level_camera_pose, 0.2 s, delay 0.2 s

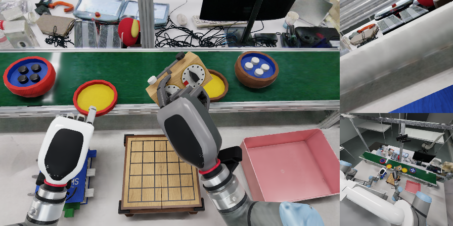R 50 453 350, -14 42 90, -61 -75 25, 81, tips -31 83 209, -28 178 208, -24 122 123, -45 121 109, -64 116 91. L -221 591 342, 31 55 78, 20 -83 51, 41, tips 40 103 198, 36 158 200, 26 121 120, 47 120 105, 66 113 87. Camera 623, 4 85 53, 100 -5 0
R512613338486542590439425525081t500500500i500500500m500500500r500500500l500500500 L445648336531555578520417551041t500500500i500500500m500500500r500500500l500500500

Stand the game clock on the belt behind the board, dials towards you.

R512613338486542590439425525032 L445646346531555578520416551050
